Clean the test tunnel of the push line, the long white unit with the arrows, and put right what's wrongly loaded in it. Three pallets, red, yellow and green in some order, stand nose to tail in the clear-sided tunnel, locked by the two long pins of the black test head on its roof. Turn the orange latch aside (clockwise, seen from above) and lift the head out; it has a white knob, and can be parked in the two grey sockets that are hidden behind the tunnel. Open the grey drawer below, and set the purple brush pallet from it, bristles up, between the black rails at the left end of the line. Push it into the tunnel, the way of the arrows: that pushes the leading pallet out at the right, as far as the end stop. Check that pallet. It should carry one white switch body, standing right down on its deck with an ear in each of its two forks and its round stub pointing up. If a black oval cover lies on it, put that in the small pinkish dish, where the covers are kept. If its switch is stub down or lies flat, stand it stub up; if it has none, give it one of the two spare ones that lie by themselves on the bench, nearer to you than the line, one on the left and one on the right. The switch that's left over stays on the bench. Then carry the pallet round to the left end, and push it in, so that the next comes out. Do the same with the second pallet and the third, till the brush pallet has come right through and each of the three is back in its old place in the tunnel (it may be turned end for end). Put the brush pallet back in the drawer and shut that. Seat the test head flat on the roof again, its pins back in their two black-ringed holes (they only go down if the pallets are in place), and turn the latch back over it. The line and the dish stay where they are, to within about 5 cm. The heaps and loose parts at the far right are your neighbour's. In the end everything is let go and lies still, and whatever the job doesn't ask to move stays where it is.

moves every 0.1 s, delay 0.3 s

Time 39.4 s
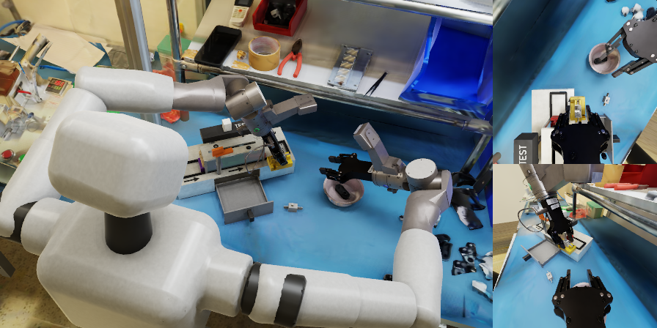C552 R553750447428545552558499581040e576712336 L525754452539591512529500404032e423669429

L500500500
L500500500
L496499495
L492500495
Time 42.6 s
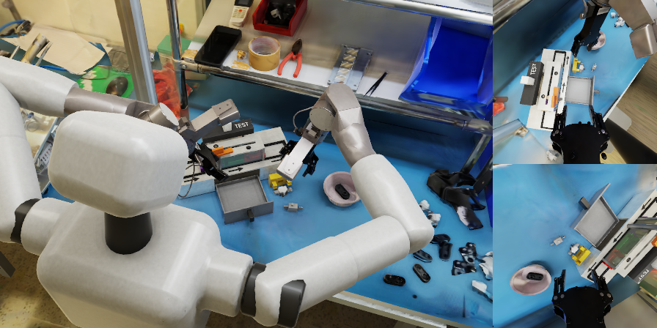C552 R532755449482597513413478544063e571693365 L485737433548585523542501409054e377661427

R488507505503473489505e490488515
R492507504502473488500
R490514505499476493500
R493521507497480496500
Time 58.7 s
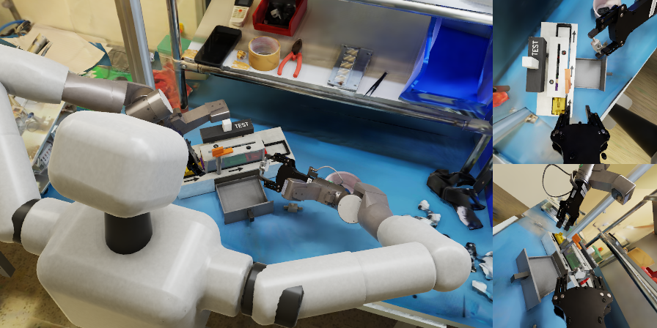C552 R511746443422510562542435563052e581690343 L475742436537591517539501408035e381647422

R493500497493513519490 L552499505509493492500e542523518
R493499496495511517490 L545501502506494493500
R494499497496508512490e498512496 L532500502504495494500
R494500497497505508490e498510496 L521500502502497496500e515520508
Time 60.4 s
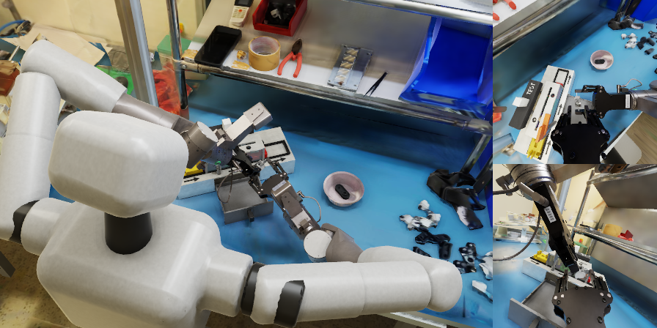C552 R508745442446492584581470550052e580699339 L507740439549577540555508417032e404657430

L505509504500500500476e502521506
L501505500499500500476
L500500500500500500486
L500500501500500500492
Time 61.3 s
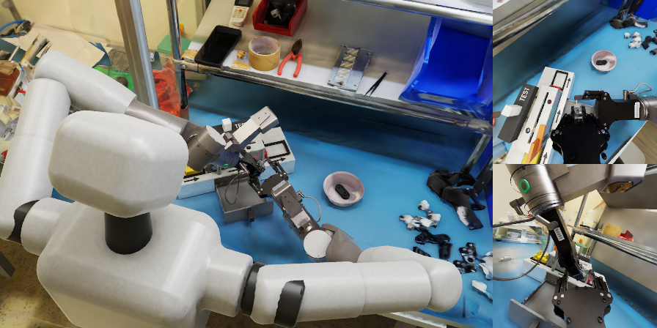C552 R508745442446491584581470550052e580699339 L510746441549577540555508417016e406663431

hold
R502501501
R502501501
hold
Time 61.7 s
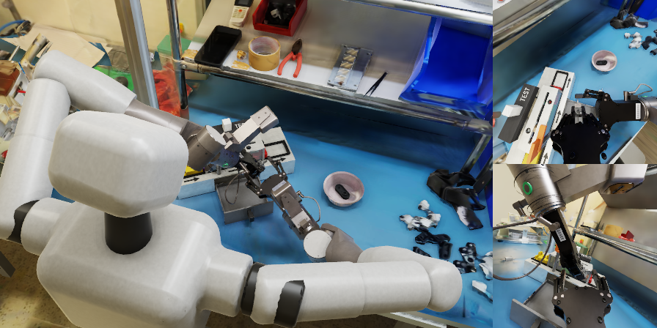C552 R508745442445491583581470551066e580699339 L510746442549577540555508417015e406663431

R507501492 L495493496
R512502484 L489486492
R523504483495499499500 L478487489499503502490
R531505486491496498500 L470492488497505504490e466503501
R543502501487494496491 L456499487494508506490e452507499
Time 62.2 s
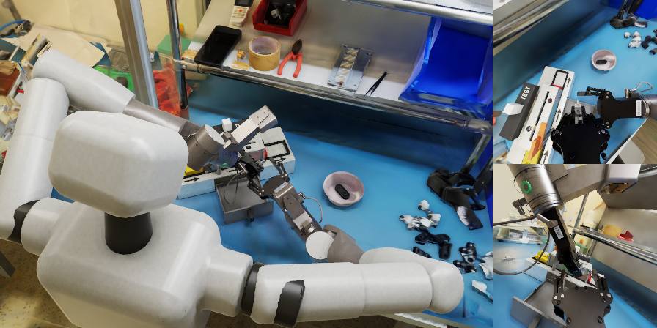C552 R510745439445491583581470550066e581697336 L508744440549577540555508417015e402663431

R533500508491496496491 L471502491495505504490
R539496515490496495494e501491489 L465503492495505505490
R550504517480490494490e501492497 L452505490493510507490
R569499526478490492491 L442505494492510508490
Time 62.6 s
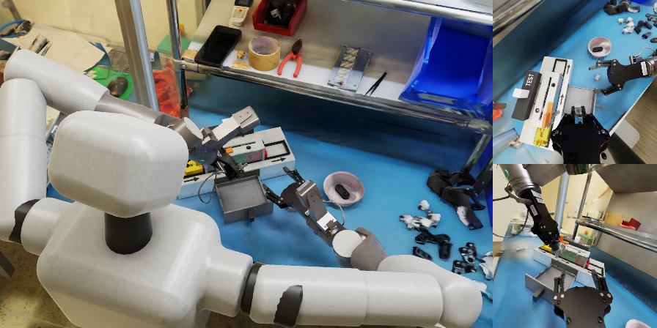C552 R523747437439506579576476561059e583691329 L494743436547583531547506412015e388663430

R563498525480490492489 L450504509494507507490
R553495524484492493493 L460503522496505505490
R535498517489495495494 L469502537497502504490
R524497514493497497500e496504521 L475501546498501503490
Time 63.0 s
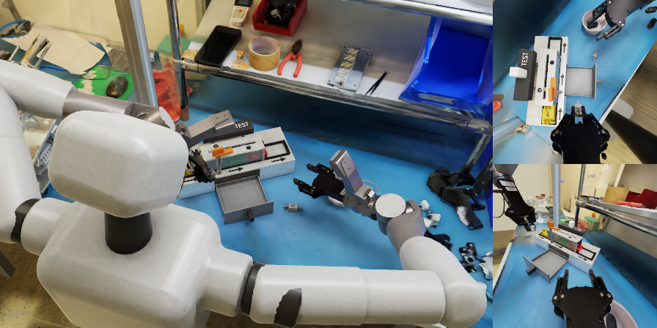C552 R543751442428535560562493578047e583689333 L474745433540590515533501405015e372663426

R511499506496499499500e498505510 L484504540
R505500504 L490508529499499501490
R501502500 L497513514e507493502
L501516506e510491503
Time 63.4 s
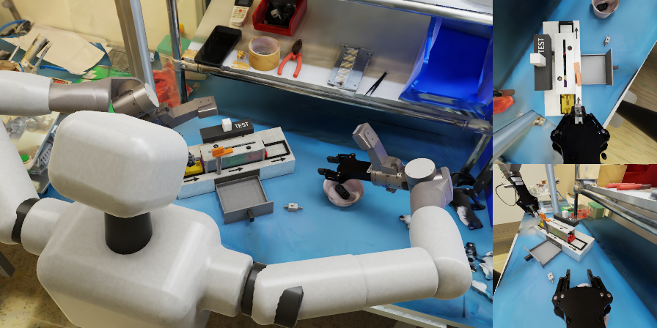C552 R553750448427545551557500582042e581688342 L464746449537592512529500404015e365666423

L500510501
L499503500
hold
hold
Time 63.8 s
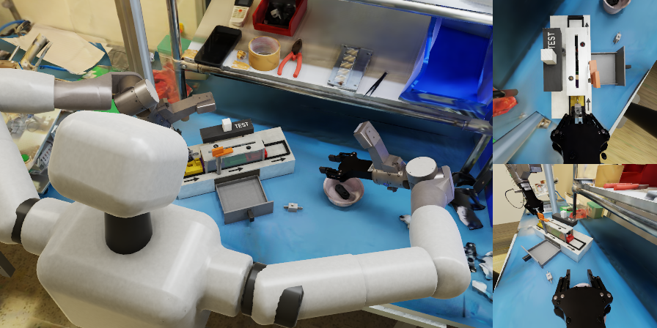C552 R553750447427545551558500582042e581688342 L463751453536593511529500404015e366665423

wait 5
L501502500
L500503500501501500490
L500505500
L500506498e504495501
L499508499e505494501
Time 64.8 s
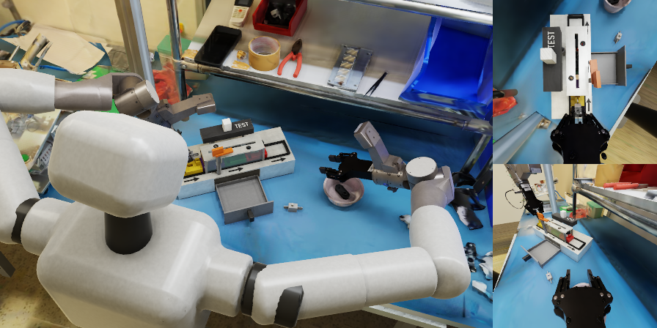C552 R553750448427545551558500582042e581688342 L463751453536593512529501404015e366665423

L499508500
L499508500
L500508500
L500507501
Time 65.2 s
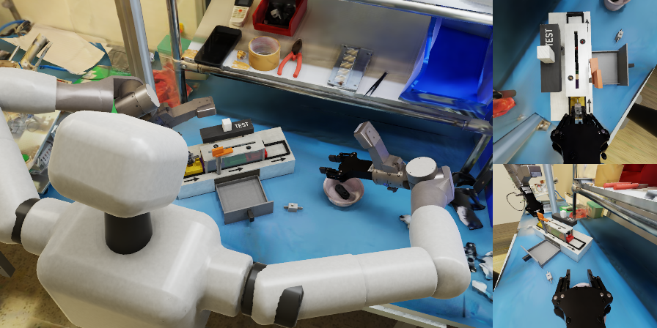C552 R553750448427545551558500582042e581688342 L463754453536592511529501404015e367664423

L500507501
L499504501500500501539
L499502501500500501539
L500501501500500500531
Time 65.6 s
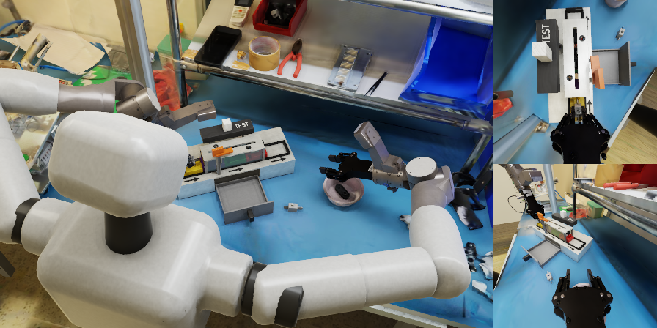C552 R553750448427545551558500582042e581688342 L463756453536592511528500404015e368664424

L500501501500500500511
hold
hold
hold
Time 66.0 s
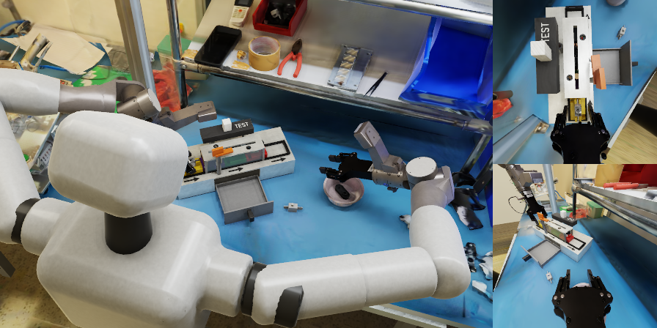C552 R553750448427545551558500582042e581688342 L463757453536593511528500404053e368665424

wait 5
L490502497500500501500
L482504494501500502500
L475506491501499503500
L471506491502499503500
L482505487
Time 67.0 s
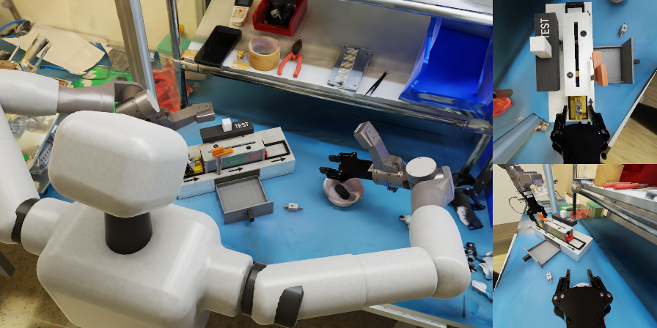C552 R553750448427545551558500582042e581688342 L458758451534593512528502404053e365665422

L495503482
L504502481
L507502483
L512501492
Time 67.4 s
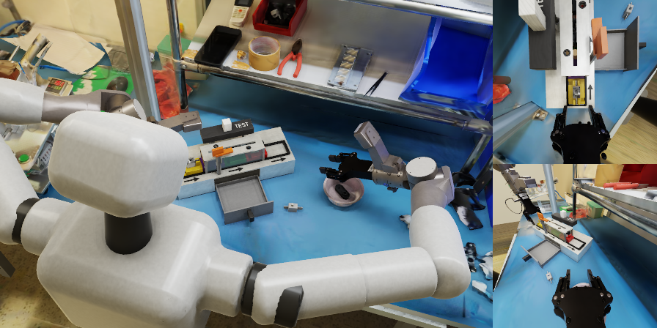C552 R553750448427545551558500582042e581688342 L452760446532594513529504404053e361666420

L515500500
L522499507
L529499509e530493514
L528499509e529494513
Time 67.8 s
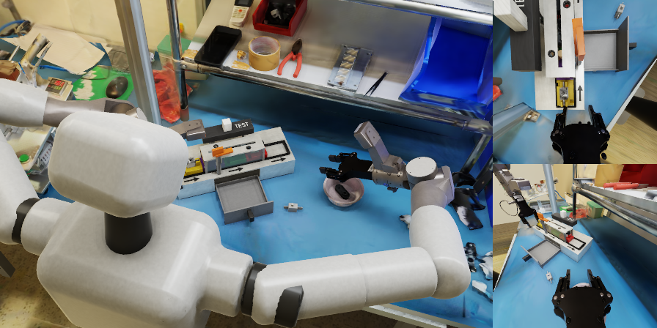C552 R553750448427545551558500582042e581688342 L457761443532594513529503404053e365665423

L523499509
L517499507
L513498505
L507499503
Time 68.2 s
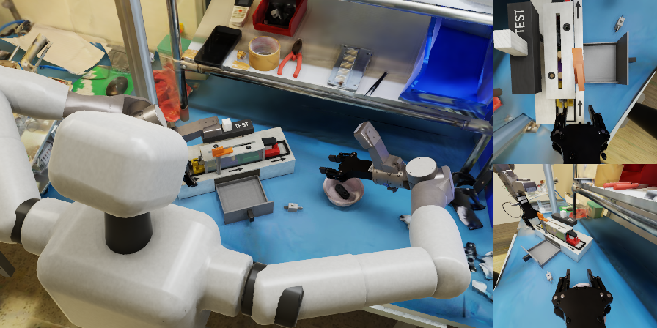C552 R553750448427545551558500582042e581688342 L466761446532594513529503404053e373664426

L503499501
hold
L501498501
L501499500
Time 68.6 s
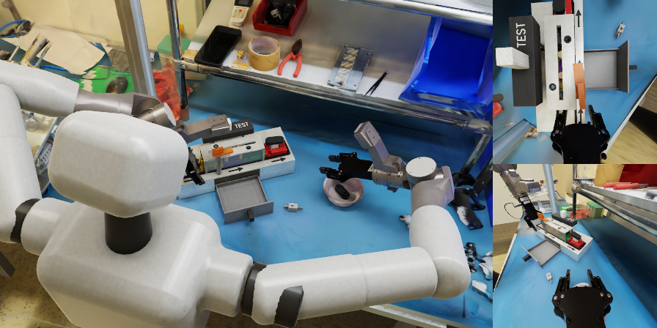C552 R553750448427545551558500582042e581688342 L469761447532594513529504404053e376664428

L501499500
L501499500
L501499500
L501499500
L501499500
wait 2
R497499502500497496500 L498495496
R493498504500495492500 L495490491
R487495509501492487500 L493484485500501498495
R482494511501489483500 L492481480500502497495
R476490515501486480500 L497480478500502493484
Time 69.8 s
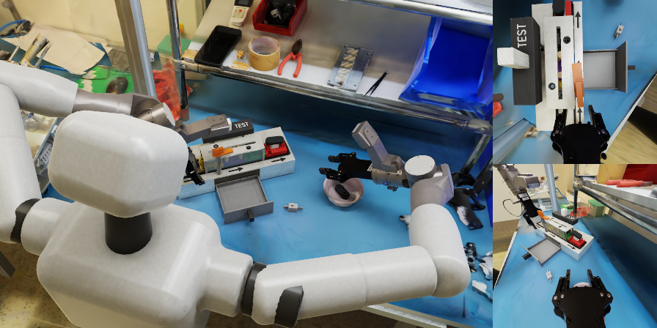C552 R553751448428550549555498583042e581687344 L468759445532594513529503404053e374664427

R474489517501484477500 L502480477501503491486
R473489518501484475500 L502485482500502493487
R473489518501484475500 L501489488500502495493
R472489518501483476500e484483532 L500495495
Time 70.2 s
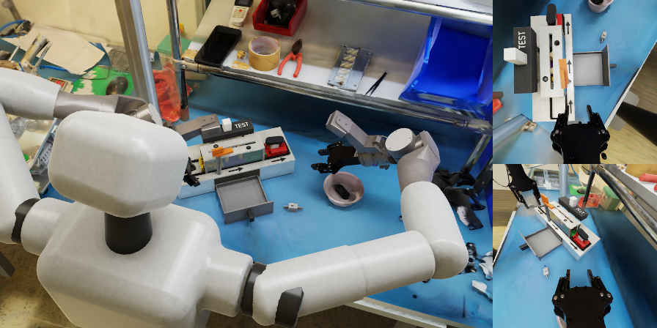C552 R544750454441573535533483593042e578680353 L468751436542590512526501404036e366663423

R472490517501483475500e480484533 L499499498
R470491519499484477500
R468493520496485478500
R472498521493489481500
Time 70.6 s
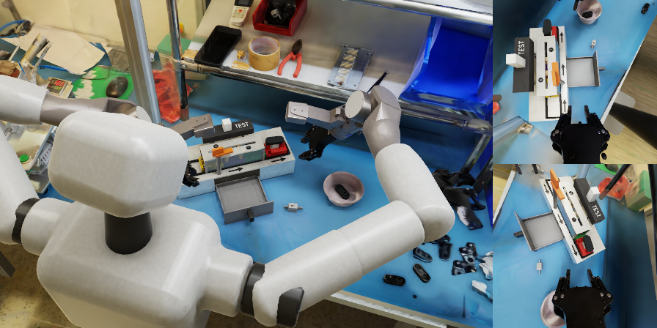C552 R536747460461589525507476597042e571674365 L468749434546588512525500403031e363663421

R473501521491492485500
R481509517493495490500
R486516511496497494500
R495518504498499497500
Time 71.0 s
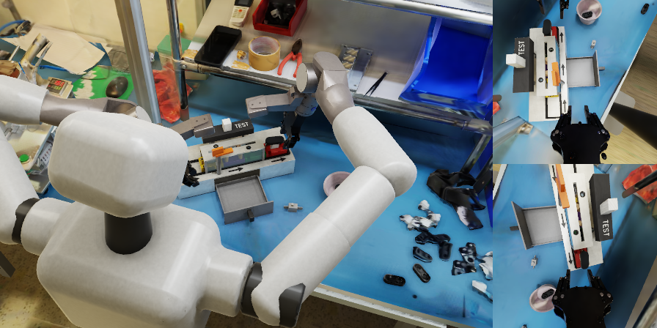C552 R524746467483598511485487598042e557669381 L468749434546588512525500403031e363663421

R497517501e491500505
R500510500e495497502
R503502500
R501498501
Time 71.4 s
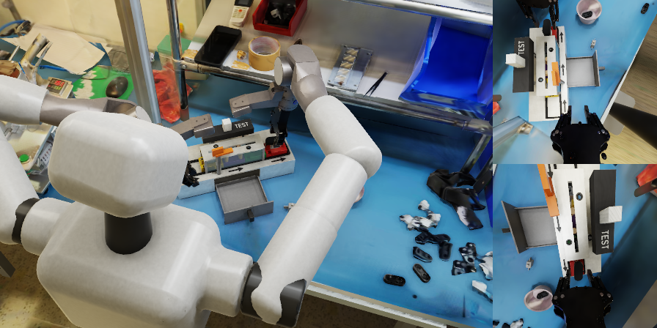C552 R520753470487599507482491598042e547671388 L468749434545588512525500403031e363663421

hold
hold
R500499500500500500472
R500499500500500500472
R500499500500500500483
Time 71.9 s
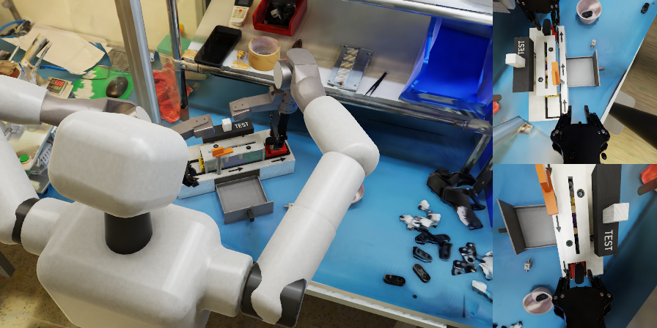C552 R520754470488599507482491598042e546670389 L468749434545588512525500403031e363663421

R500499500500500500492
R500499500500500500492
R500499500500500500492
R502491499
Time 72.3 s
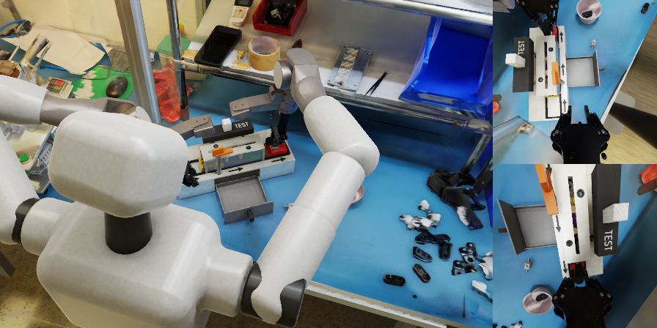C552 R521753470488599507482491598022e547669388 L468749434545588512525500403031e363663421

R504484498
R513488494500499500490
R520496489
R535505481500498499490
R545510476500496499490e526492478
R555514471500496498490e529495474
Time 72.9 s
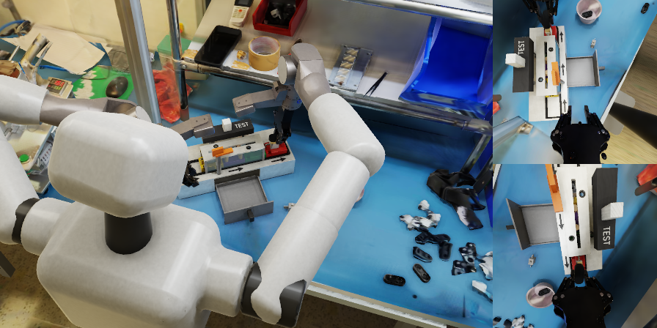C552 R525749467488599506482492598022e551667385 L468749434545588512525500403031e363663421

R559515469499497498490
R557515468499497499490
R555515470500497499490
R543521476500498499490
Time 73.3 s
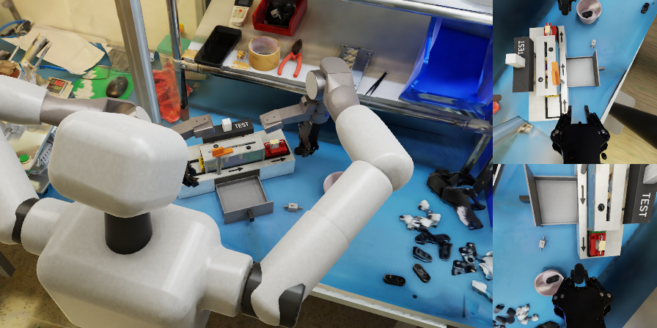C552 R546754457490599506475492597022e561666376 L468749434545588512525500403031e363663421

R533528481499499499490
R518526487
R512521492
R504511497
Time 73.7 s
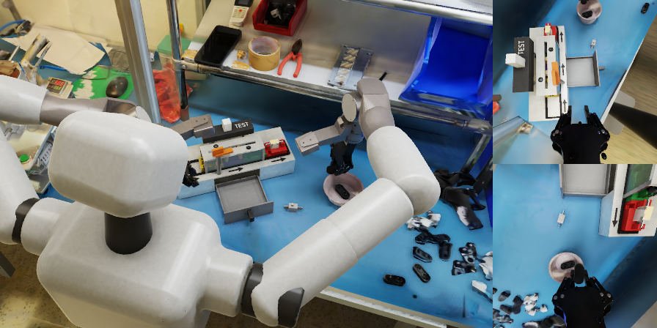C552 R564763447491599505471493596022e569669369 L468749434545588512525500403031e363663421

R503505498e503506497
R501502500e503505497
hold
hold
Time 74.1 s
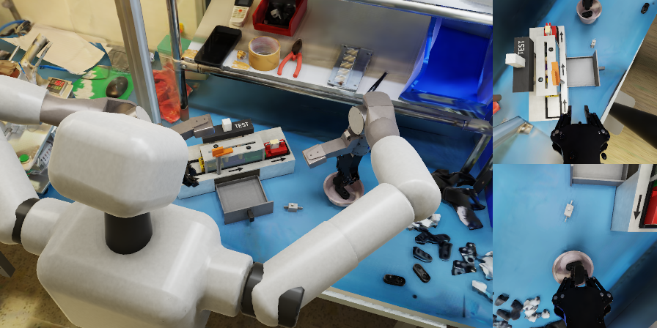C552 R566767446492600504471493596022e569672368 L468749434545588512525500403031e363663421

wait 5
R501508499
R501516499
R500519499
R500518499
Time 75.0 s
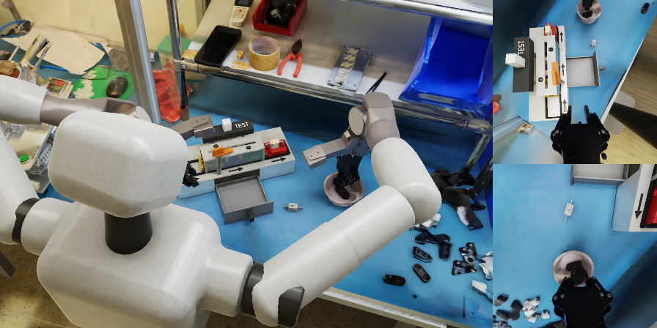C552 R567768446491600505472493596022e570673368 L468749434545588512525500403031e363663421

R499510499500499500514
R499504499500499500511
R498500500500499500507
hold
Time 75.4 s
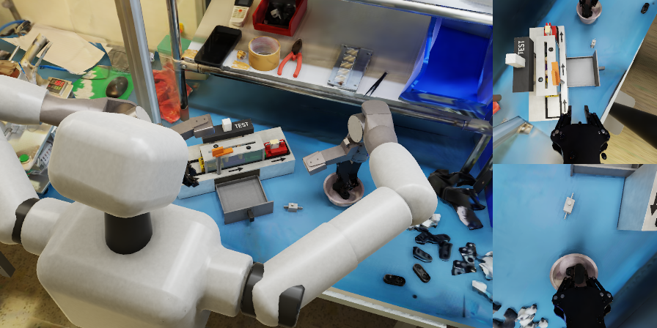C552 R567775445492600505472493596024e569676369 L468749434545588512525500403031e363663421

hold
hold
hold
hold
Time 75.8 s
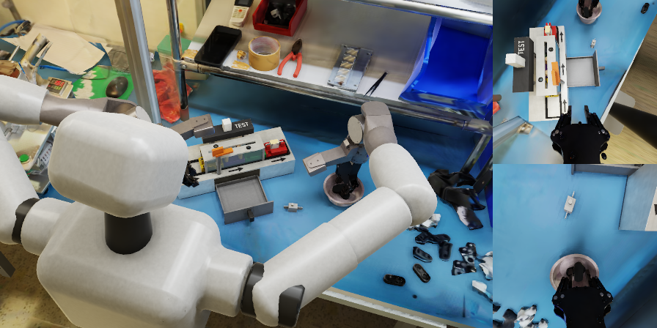C552 R567775445492600504471493595032e569675369 L468749434545588512525500403031e361664420

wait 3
R500492500 L503497499500501496500
R500483500 L506494499501503491500
R497473503501501501500 L509491497501506485500
R493468506 L511488495501508480500
R482471512503502500500 L512486495501509476500
R472476516504503499500 L513485495501510473500
R458478521504502499500 L512486497500510472500
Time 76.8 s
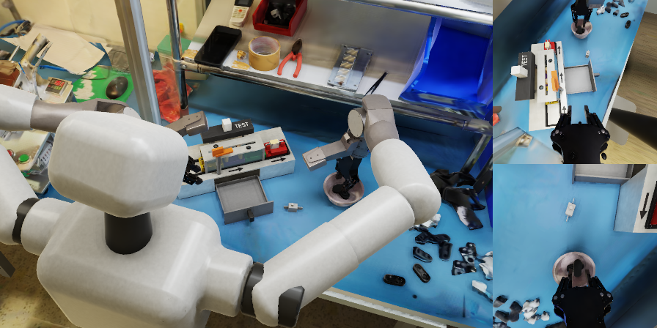C552 R566766446491600504471493596032e569672368 L472744433564576510515499401031e354668416

R451477525504502499500 L512488500499510473500
R447476527505502498500 L511491503498510473500
R448476527505502498500 L511493505497510473500
R448483527500499499500 L511496506495510474500
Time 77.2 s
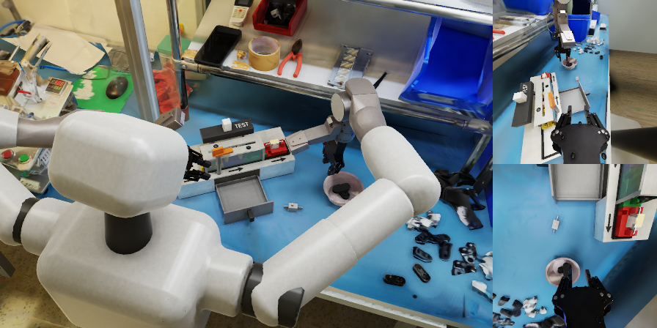C552 R549756455495599511476488596032e565666372 L480734431593538495495499400031e349678412

R450489527496497498500 L512496507495510474500
R459497525495497498500 L512498507496508477500
R466502521494497499500 L511500506496507481500
R479509513495498499500 L508500504497505487500
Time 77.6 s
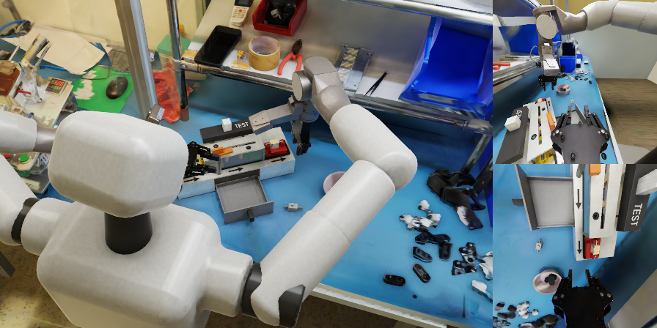C552 R531749464497599510475489596032e555665381 L484729432598502481481499402031e355685418

R486514509 L505501504499503491500
R494516503 L503500502499502496500
R497516501e492503504 L502501501
R500510500e494500503
